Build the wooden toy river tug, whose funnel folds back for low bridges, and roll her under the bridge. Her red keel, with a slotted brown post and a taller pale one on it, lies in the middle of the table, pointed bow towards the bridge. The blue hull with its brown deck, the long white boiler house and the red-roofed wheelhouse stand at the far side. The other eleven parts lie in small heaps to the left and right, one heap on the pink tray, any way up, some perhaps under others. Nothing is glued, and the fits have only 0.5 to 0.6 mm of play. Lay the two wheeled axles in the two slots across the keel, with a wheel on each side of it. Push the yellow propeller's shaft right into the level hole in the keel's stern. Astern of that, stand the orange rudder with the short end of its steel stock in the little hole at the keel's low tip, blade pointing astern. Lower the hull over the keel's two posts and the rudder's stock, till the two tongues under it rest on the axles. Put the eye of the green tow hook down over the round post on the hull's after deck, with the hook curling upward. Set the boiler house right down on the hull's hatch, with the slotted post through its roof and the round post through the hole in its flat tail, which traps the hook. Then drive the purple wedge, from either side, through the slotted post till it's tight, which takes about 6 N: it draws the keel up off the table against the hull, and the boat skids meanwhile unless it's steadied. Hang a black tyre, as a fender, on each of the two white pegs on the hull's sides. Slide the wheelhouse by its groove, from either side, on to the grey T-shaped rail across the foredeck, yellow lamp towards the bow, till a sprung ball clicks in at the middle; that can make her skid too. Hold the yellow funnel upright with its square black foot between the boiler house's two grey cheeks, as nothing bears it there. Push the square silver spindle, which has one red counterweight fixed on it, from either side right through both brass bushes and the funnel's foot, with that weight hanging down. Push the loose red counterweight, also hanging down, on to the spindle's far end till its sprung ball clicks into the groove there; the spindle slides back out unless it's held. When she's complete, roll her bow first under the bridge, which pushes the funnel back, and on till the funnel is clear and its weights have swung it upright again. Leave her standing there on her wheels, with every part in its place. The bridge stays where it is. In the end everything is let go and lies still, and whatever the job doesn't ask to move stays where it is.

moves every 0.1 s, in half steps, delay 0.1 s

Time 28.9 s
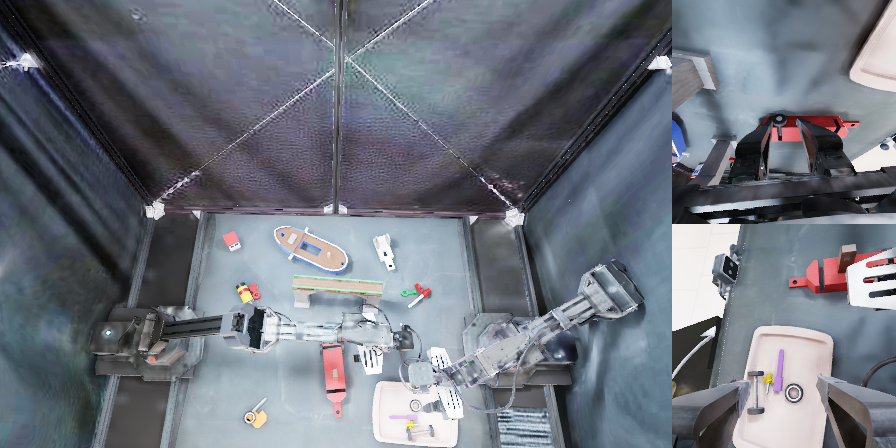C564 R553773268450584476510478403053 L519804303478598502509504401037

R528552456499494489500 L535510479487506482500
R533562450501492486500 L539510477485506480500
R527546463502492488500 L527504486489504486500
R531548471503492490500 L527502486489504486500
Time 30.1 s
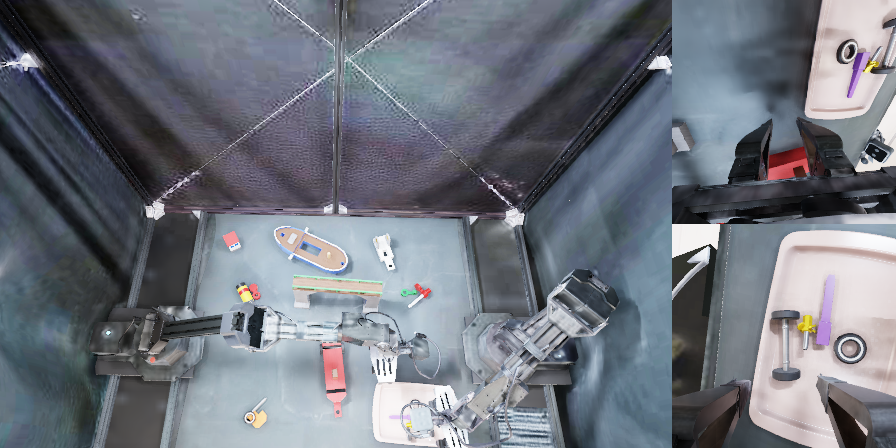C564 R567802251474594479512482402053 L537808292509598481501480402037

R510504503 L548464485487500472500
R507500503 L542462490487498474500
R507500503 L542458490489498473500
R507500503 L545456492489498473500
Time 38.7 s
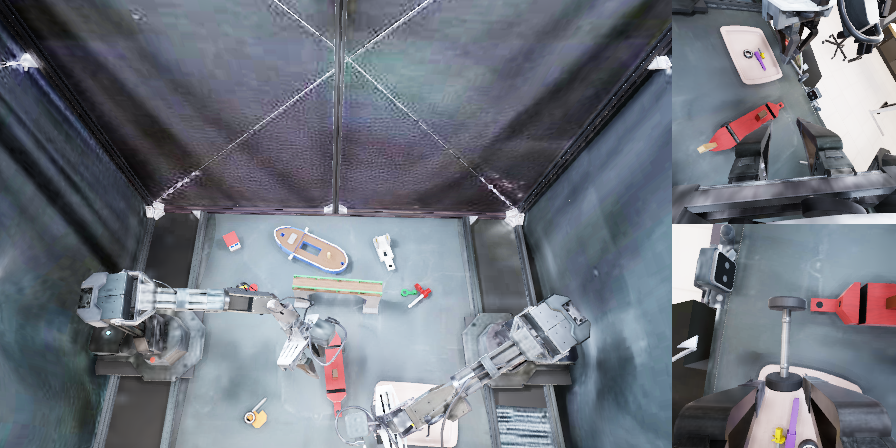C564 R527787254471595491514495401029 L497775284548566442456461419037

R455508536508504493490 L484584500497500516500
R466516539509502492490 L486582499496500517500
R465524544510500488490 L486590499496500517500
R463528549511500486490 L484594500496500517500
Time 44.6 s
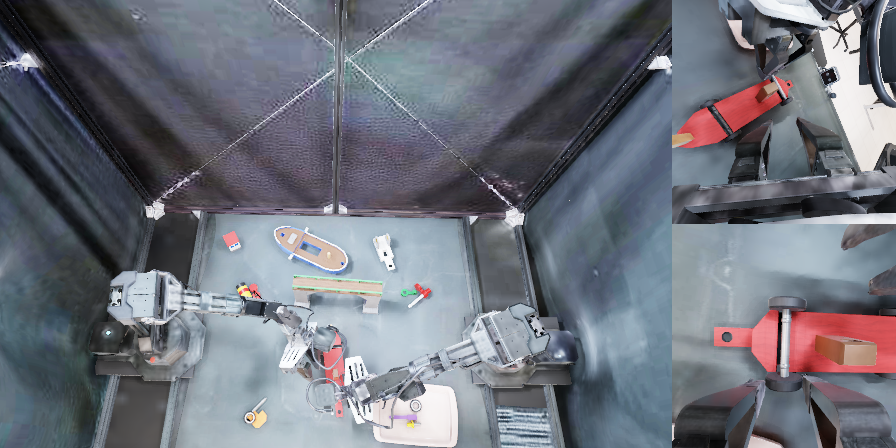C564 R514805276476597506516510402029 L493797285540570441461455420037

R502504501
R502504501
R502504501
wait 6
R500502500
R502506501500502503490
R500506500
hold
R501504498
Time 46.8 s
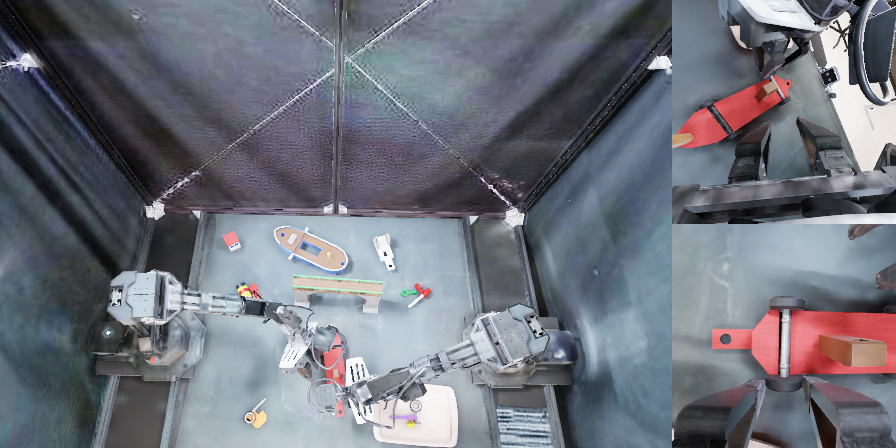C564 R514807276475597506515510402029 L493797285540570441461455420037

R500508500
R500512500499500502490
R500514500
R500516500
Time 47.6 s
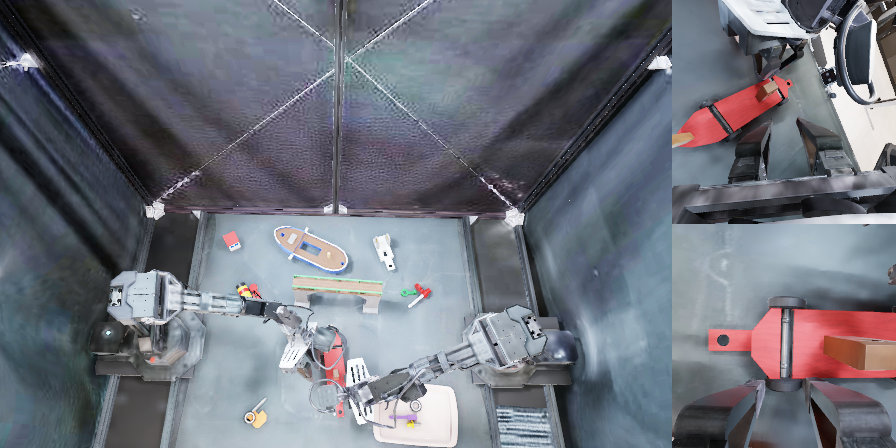C564 R514810276473596506515510402029 L493797285540570441461455420037

R500506500
R500506500
R502506501
R500506500
R500506500
R500504500
R500506500
R500504500
R500506500
R500506500
R500504500
R500504500
R500504500
R500504500
R500504500
R500504500
R500504500
R500504500
R502504501
R502504501
R500502500
R498500499
R498500499500500500514
R498500499500500500510
R500500500500500500507
R498494499
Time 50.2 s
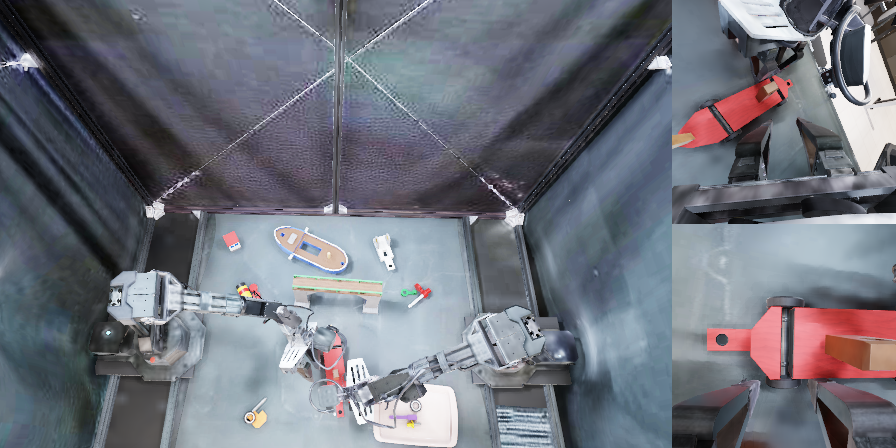C564 R514811276474596506515510402038 L493797285540570441461455420037

R498494499
R496494499
R501484498
R503474497
R507458495
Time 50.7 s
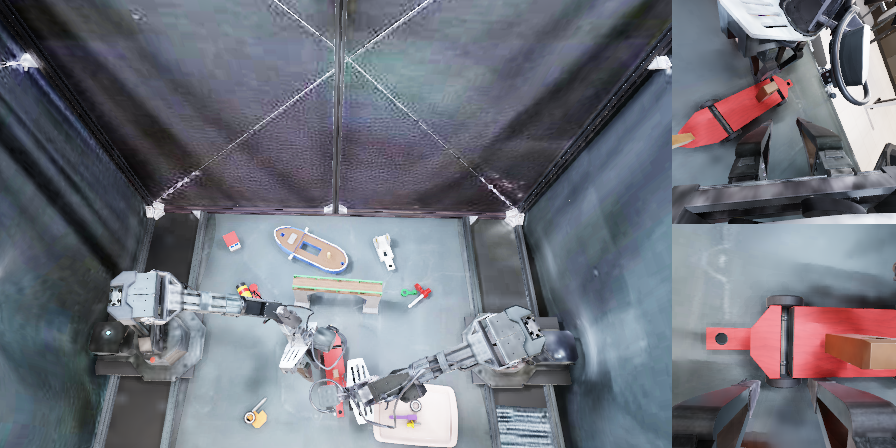C564 R515811276474596506515510402038 L493797285540570441461455420037

R509446492
R520436469499498504500 L511470496499500494500
R529432449498498506500 L522438495499500489500
R537438435498496509500 L532422490499502486500
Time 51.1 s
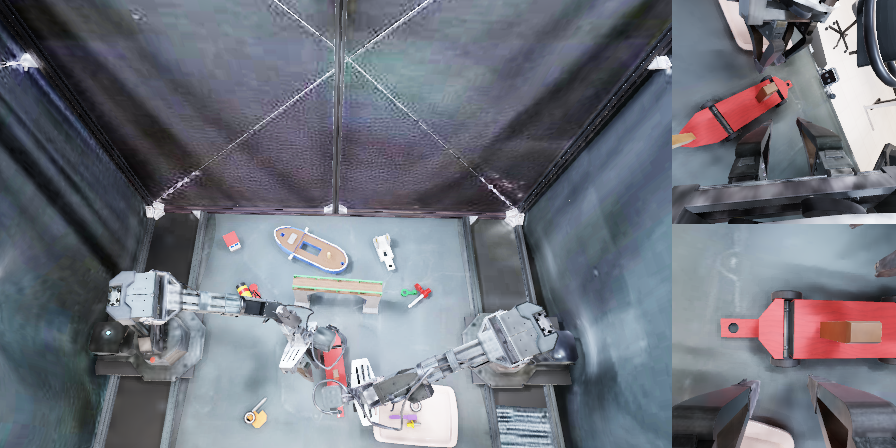C564 R518803274474596506514510402038 L494795285541569441461455420037

R543448431499496507500 L536424488500504487500
R543460437501498506500 L534428486500504487500
R549470442502498504490 L539436480500504490500
R555478444502498501490 L547442476499504494500
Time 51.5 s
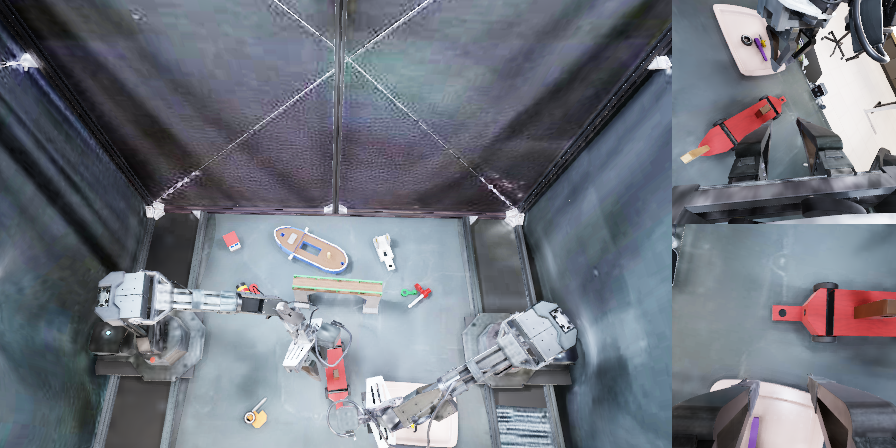C564 R525795262470595505515510402036 L499783284545566440458457420037

R558482447503496500495 L550448476499506494500
R564492456506498499500 L554474474500506500500
R570500464508500499500 L558494472499506504500
R572506468510500498500 L560504474499504507500
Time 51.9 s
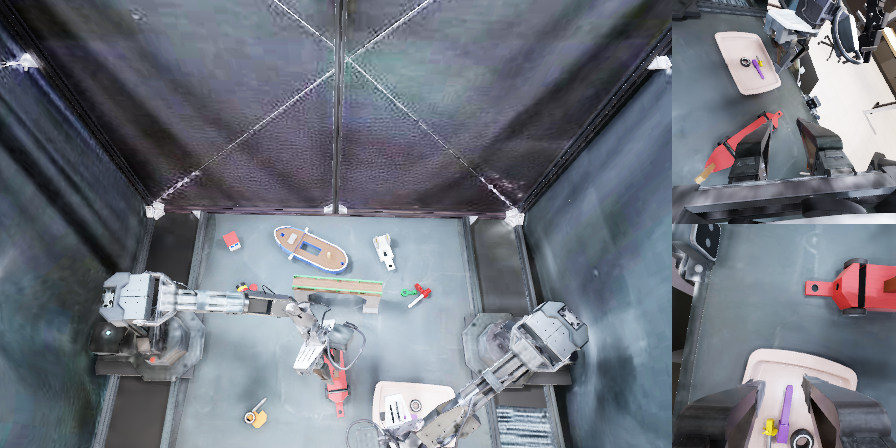C564 R536793253470595507515511402029 L507775280546565439455457422037

R572516481514500496500 L560514477501504508500
R573522495517502495500 L561526475501504508500
R573526502518502494500 L560530477501504508500
R571532514521502494500 L562536478502502507500
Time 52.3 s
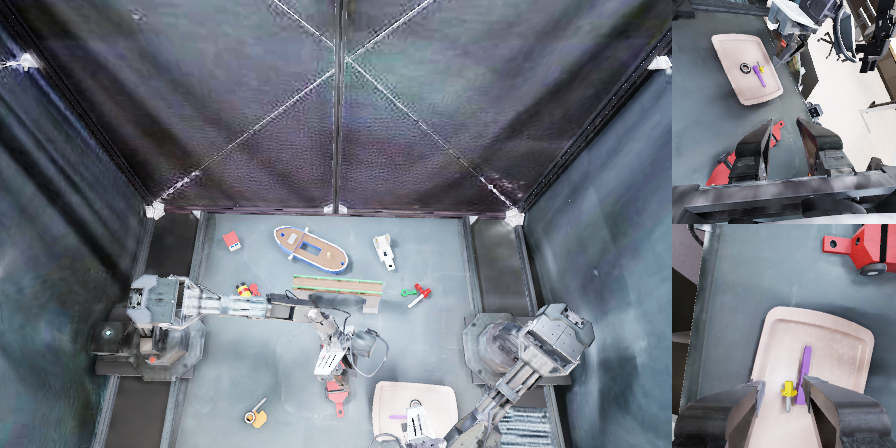C564 R549796249473595514514518403029 L517777277541567438457454422037

R568536524523504493500 L564540478501502506500
R557534528522504495500 L558538480501502506500
R535524520514502496500 L559540481
R514512511507500498500 L565542480502502501500
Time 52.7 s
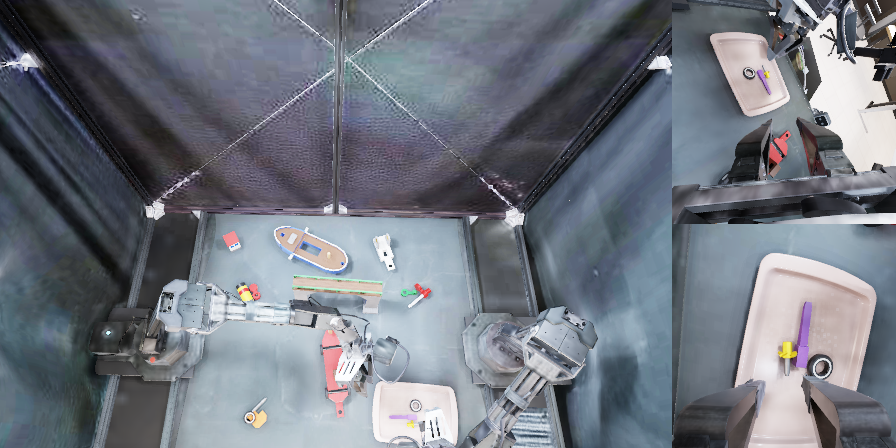C564 R560801251477594524513528405029 L528784274538569438459452422037

R504508508 L555536483
R502506507 L552530483
R502506507 L551526485
R501504506 L548524485
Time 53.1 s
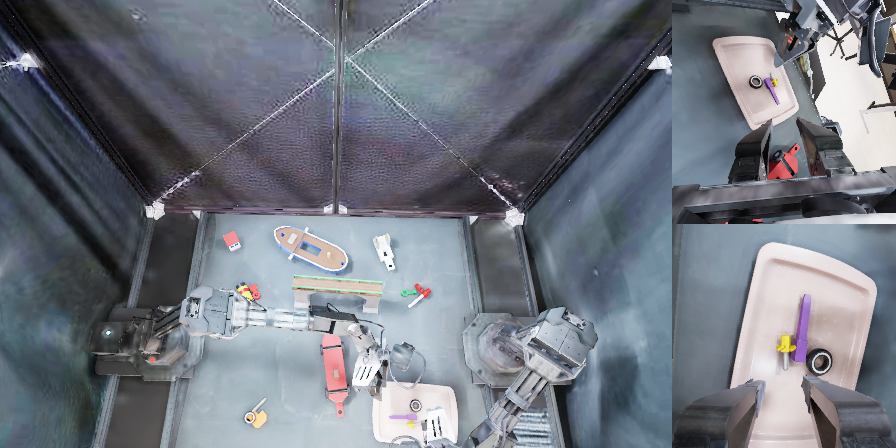C564 R561802252477594525513529405029 L537791273537569438459452422037

R501504506 L537514486
R500502503 L530510488
L527508489
L523510490
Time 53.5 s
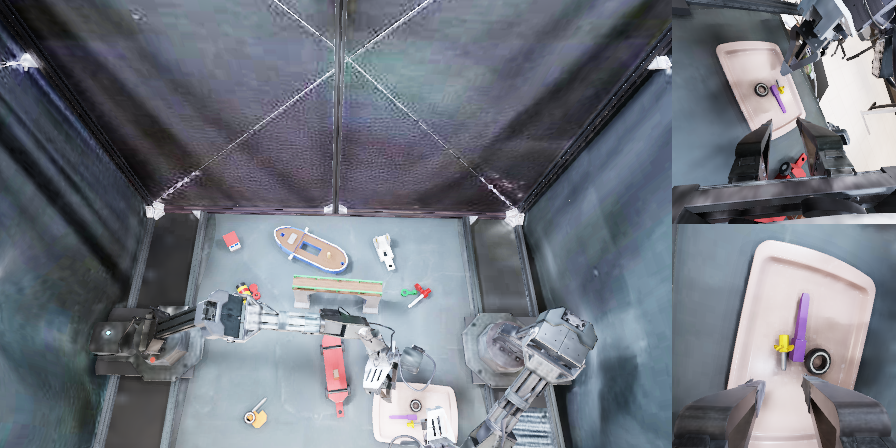C564 R561802253477594526513530405029 L543795272537569438459452422037

L522506489
L520504488503500497500
L518502487
L519502489
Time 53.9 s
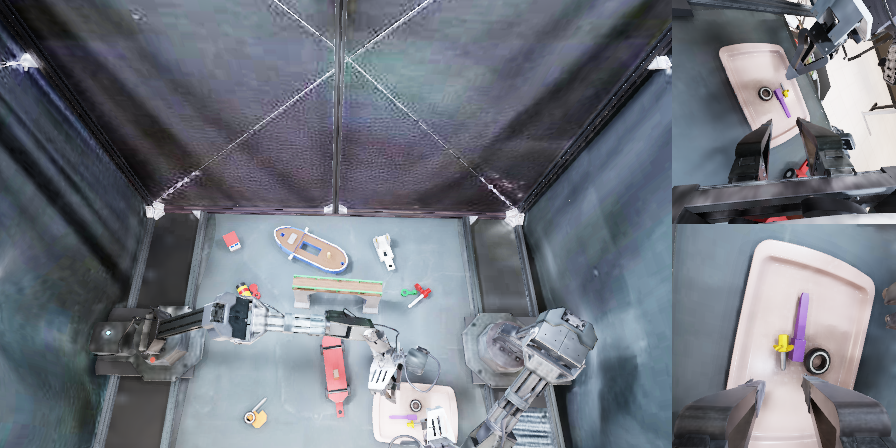C564 R561803253477594527513530406029 L546798272537570438460452422037

L518500491
L512496492
L508496491
L508492493
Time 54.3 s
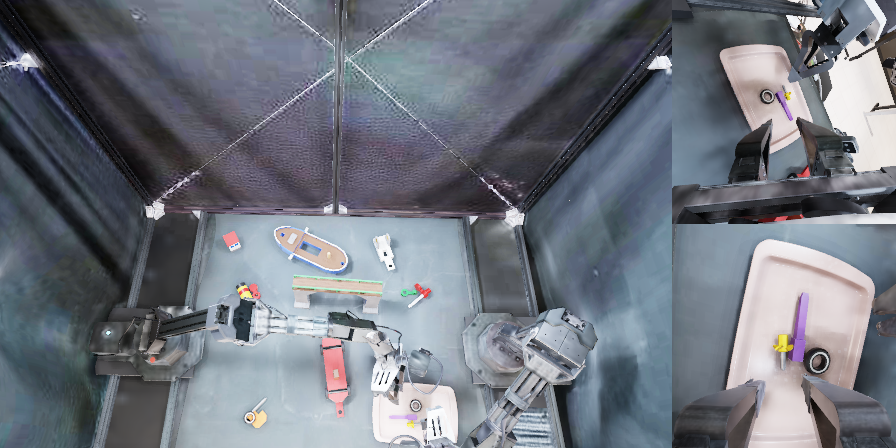C564 R561803253477594527513530406029 L548799271537570439460453422037

L505492494
L505492494
L505492494
L503494493
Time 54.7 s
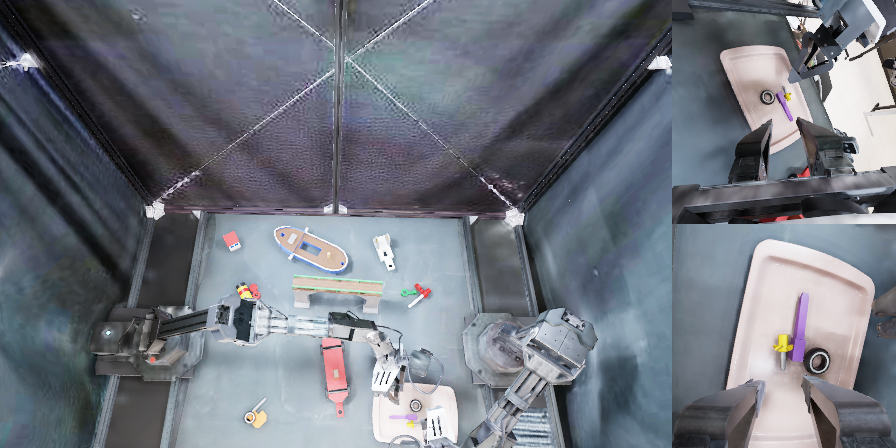C564 R561803253477594527513530406029 L548798271537570439459453422037

L501496496
hold
hold
hold
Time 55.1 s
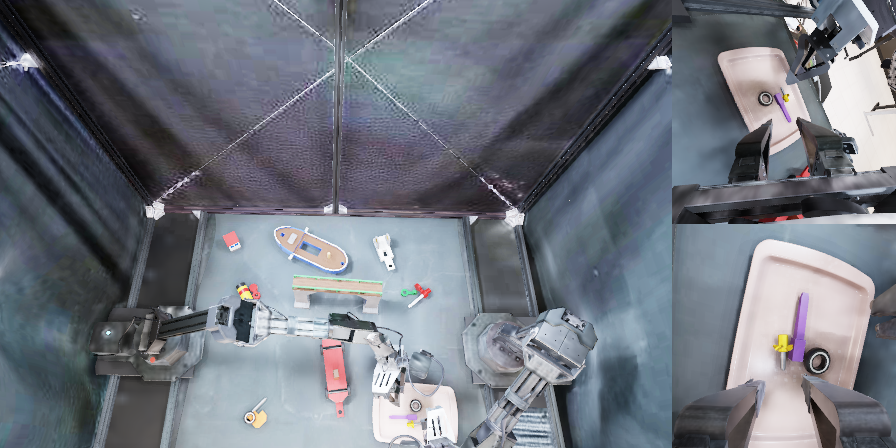C564 R561803253477594527513530406029 L548798270537570439459453422037

hold
R503502500498496512500
R506504502498492524500
R510504503495486535500
R512504504493482538500
R509506505494480539500
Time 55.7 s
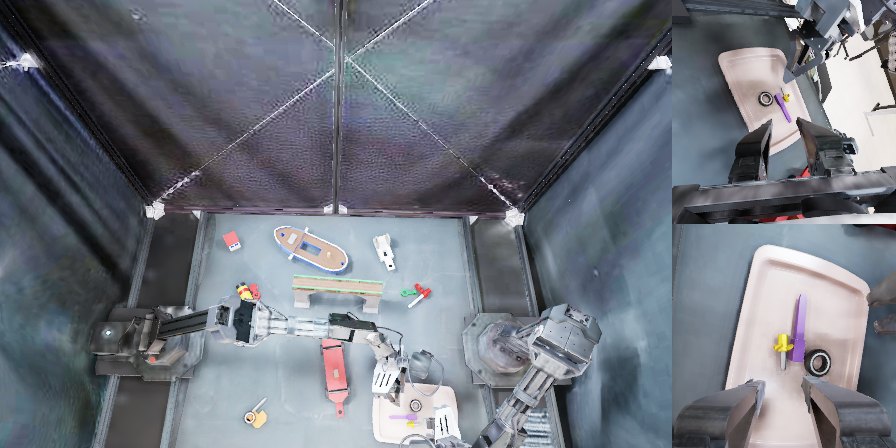C564 R562803253463590524511530405029 L548798270537570439459453422037

R509508508495482537500
R498516509499486527500
R490522510500488516500
R480528512502494507500
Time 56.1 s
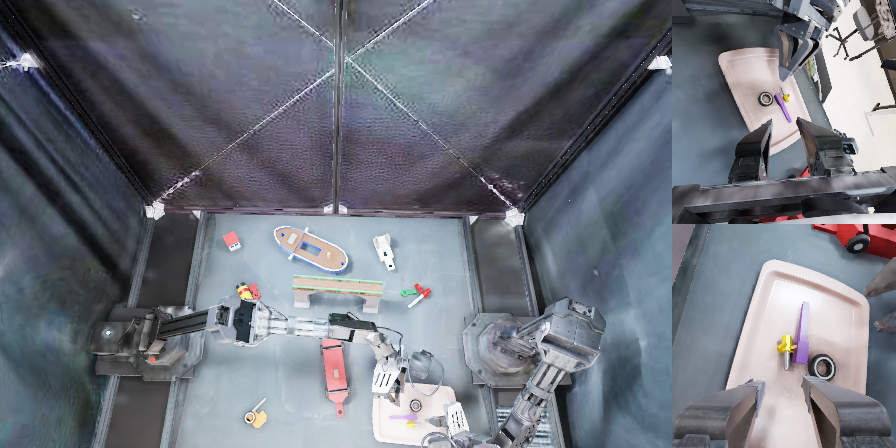C564 R563805253444581516514528405029 L548798270537570439459453422037

R480534515
R481530518
R483524517
R490514515
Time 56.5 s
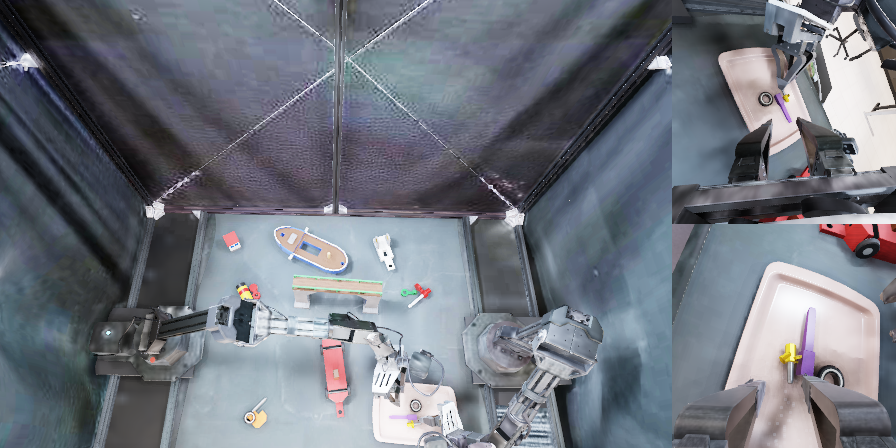C564 R560809253441580515516529406029 L548798270537570439459453422037

R497508513
R498506512
R498506512
R498506512
R498504512
R500504510503502500472
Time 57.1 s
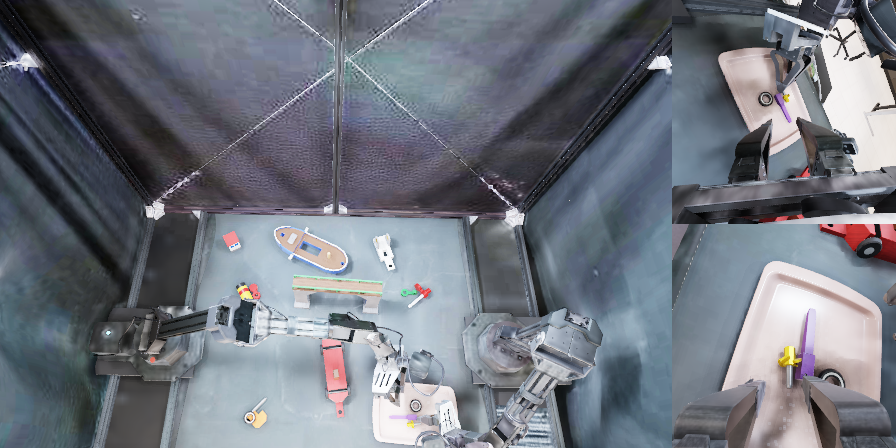C564 R560810254442580515516529406029 L548798270537570439459453422037

R499504507500502500472
R499502504500500500486
hold
hold
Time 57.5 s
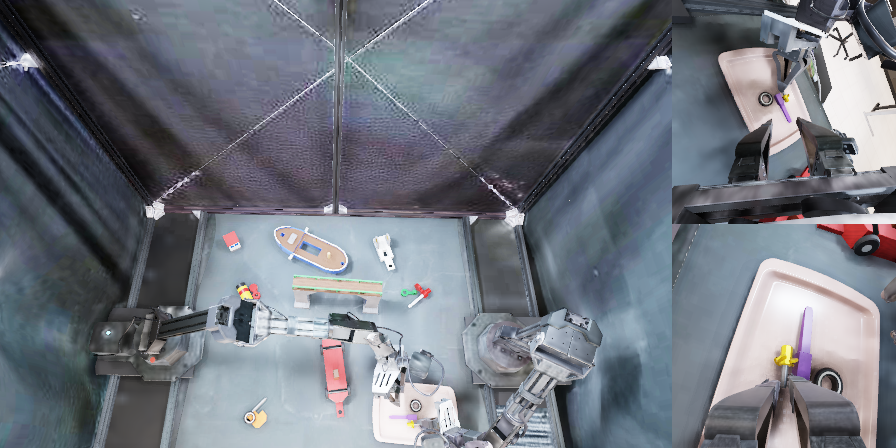C564 R560810255442580516515530406006 L548798270537570439459453422037

hold
R500480503
R500460503
R500444500
R499438494
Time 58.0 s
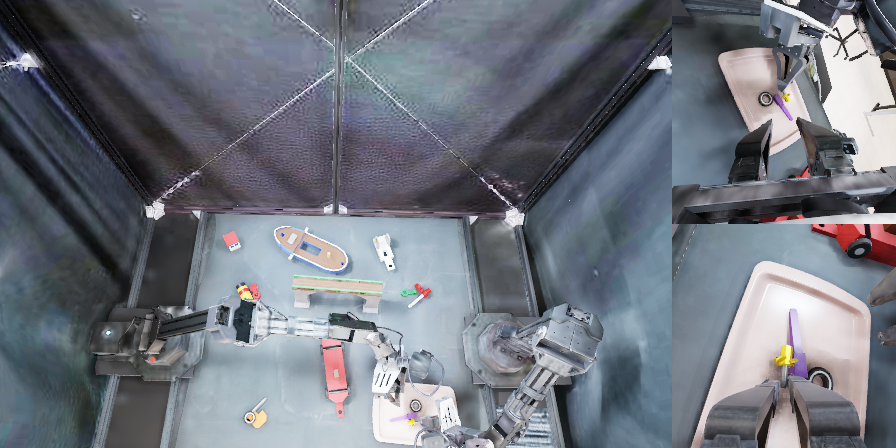C564 R560807256442580517516531406006 L548798270537570439459453422037

R499456489
R496474486
R497486485
R495486483
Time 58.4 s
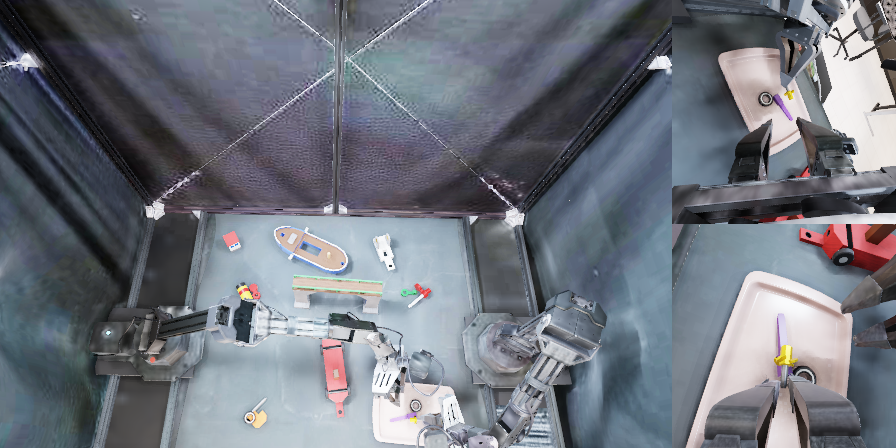C564 R560802257443580518515531406006 L548798270537570439459453422037

R495486483
R495488483
R496490489
R499494492
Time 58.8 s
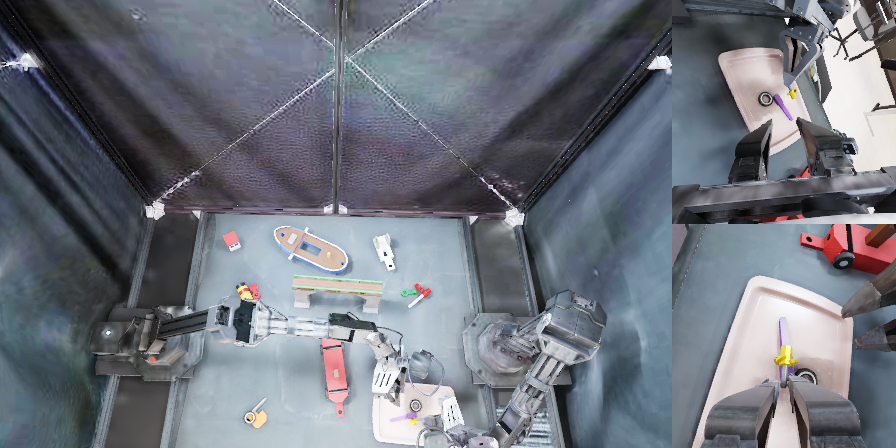C564 R560801256442580517515530406006 L548798270537570439459453422037

R501498496
R501498496
R501498496
hold
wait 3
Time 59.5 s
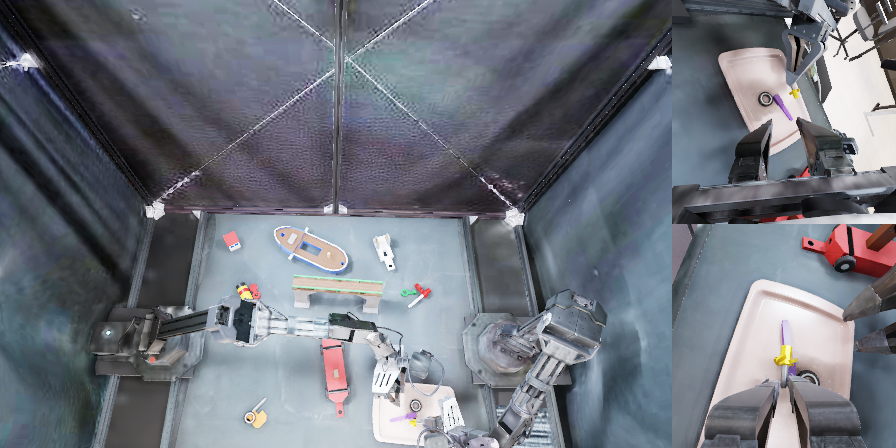C564 R560800255442580516515530406006 L548798270537570439459453422037

hold
L495474503495490506500
L489450507490480512500
R481470508506496512496 L483424515486472514500
R460438514510492523496 L479406519485468516500
R449420525518492532496 L476402527485466516491
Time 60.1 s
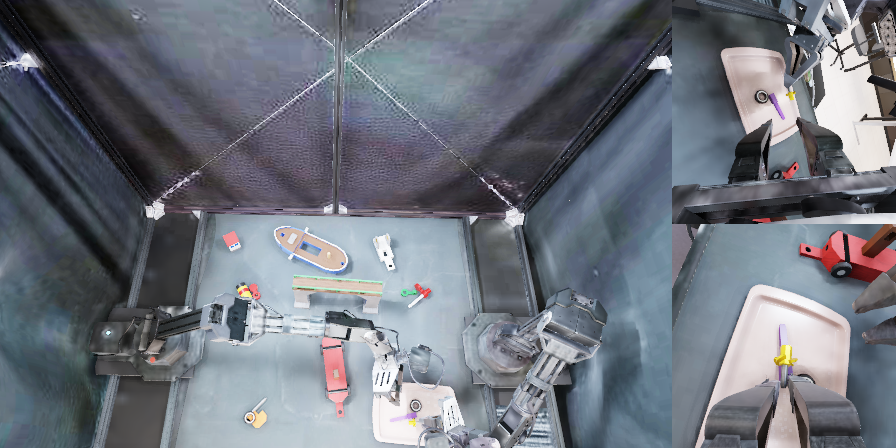C564 R558798256438577516515532406005 L546791270539569439472445421037

R447416534522492536496 L474404533485466516491
R452422541526492534496 L472406534485466516495
R455430543530494532496 L472406531485466516500
R462440547535496530496 L472410529483466515500
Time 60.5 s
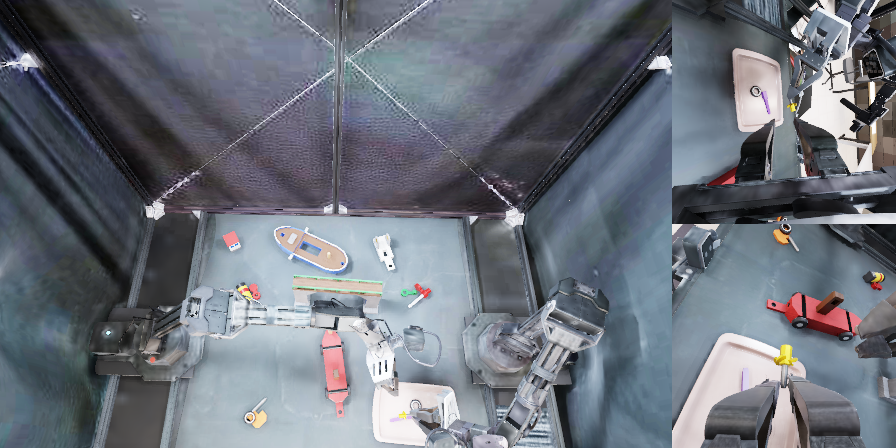C564 R550783260423561521513546412005 L542775274544567440496435424028

R467448550537496527496 L470414527483466515500
R473454550538496526496 L470420525482466516500
R474454548540498527496 L469426519482468516500
R478456544540498527496 L470436512482470516500
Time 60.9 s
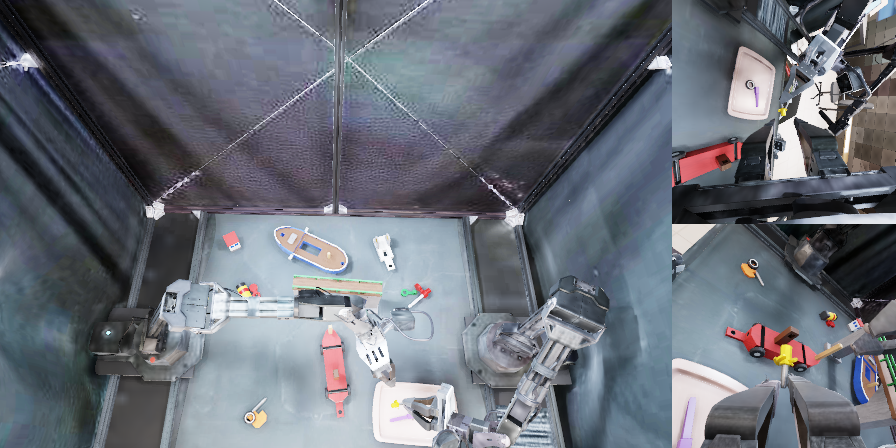C564 R544773266413541528507565424005 L537760277550564442518427434028

R481456539540498527496 L471444505481470518500
R484458533537498525496 L473460499482474519500
R487462526532498524496 L477474494485480519500
R490470522528498520496 L480486489489484514500
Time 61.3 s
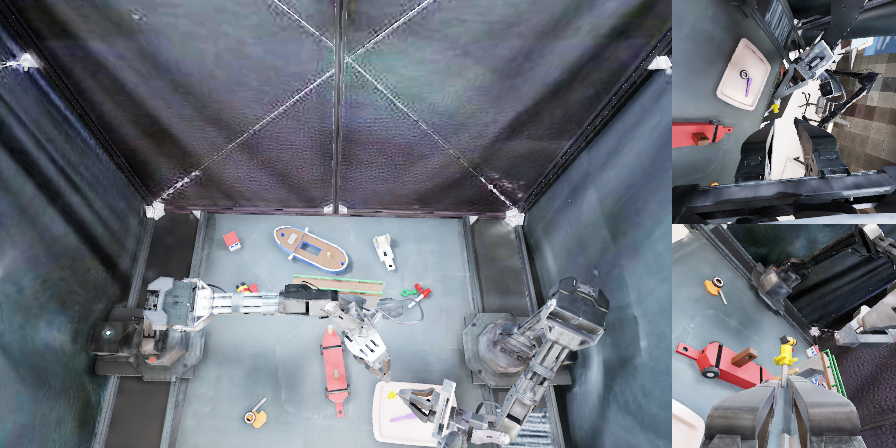C564 R541764270407520531497579439005 L532751278553563443536422449028

R495476519521498515496 L488496493495492509500
R497482516517500511496 L491500492
R499486514514500509496 L493502492
R497486513512500510496 L497502495
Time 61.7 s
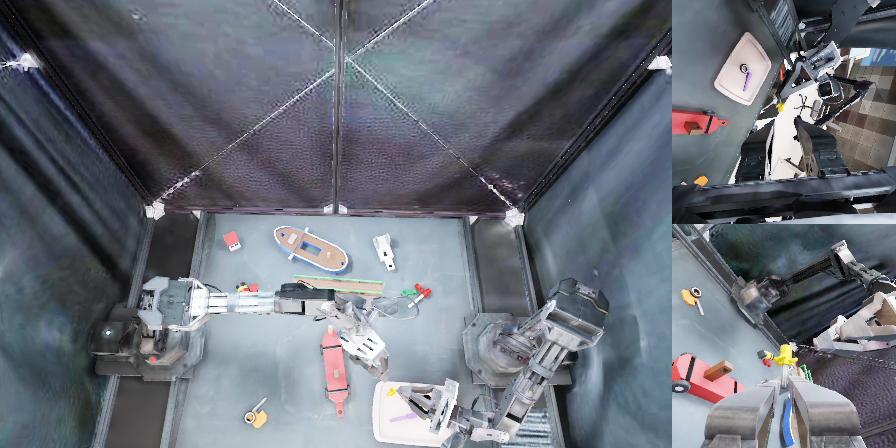C564 R540759271405508531490584447005 L531749277553563444542422454028

R497488513511500509496 L495502493
R499488514511502509496 L497500495
R499490514509502508496 L495500496
R499496514509502505496 L497502497
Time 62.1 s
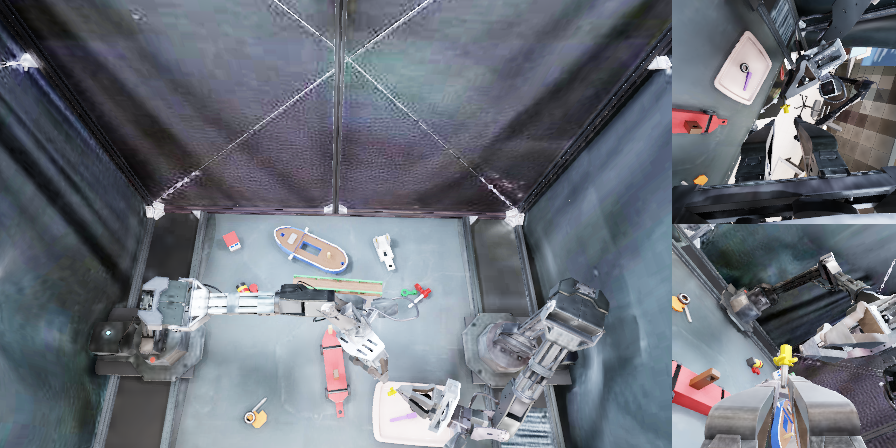C564 R540756271405502530486586451005 L530749277553563444543423453028

R498502512506502502496
R500506513
R500506513
R500508513
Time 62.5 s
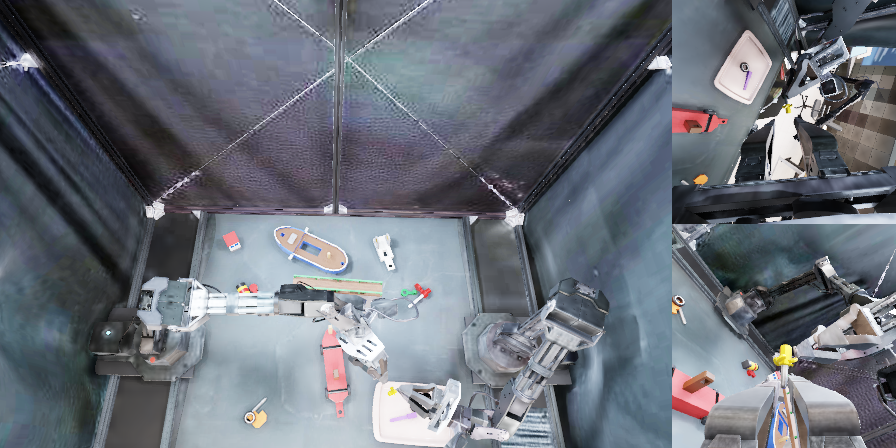C564 R540755271405500530485586452005 L530749277553563444543423453028

R500508513
R499506507
R499504504
hold
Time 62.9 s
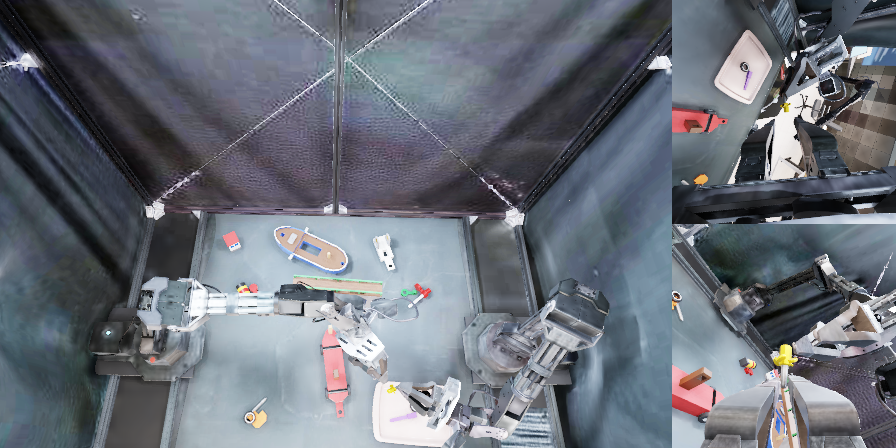C564 R540755273405500531484587453005 L530749277553563444543423453028

hold
hold
hold
L509506492499498507500
L518510484498496512500
